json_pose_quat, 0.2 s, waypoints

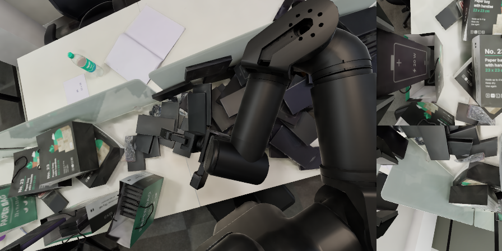R 355 -12 319, 79 50 -35, 21 32 92, 71. L 368 610 413, -6 2 -100, -37 -93 1, 92. Camera 230 -123 877, 18 9 -98, -61 -77 -18
{"right": {"position": [0.355, -0.012, 0.319], "rotation": [0.311, 0.339, 0.750, 0.476], "gripper": 0.071}, "left": {"position": [0.368, 0.610, 0.413], "rotation": [0.002, -0.982, 0.187, 0.033], "gripper": 0.092}}

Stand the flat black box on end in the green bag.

{"right": {"rotation": [0.311, 0.338, 0.750, 0.476], "gripper": 0.070}, "left": {"position": [0.370, 0.622, 0.412], "rotation": [0.006, -0.984, 0.173, 0.038], "gripper": 0.086}}
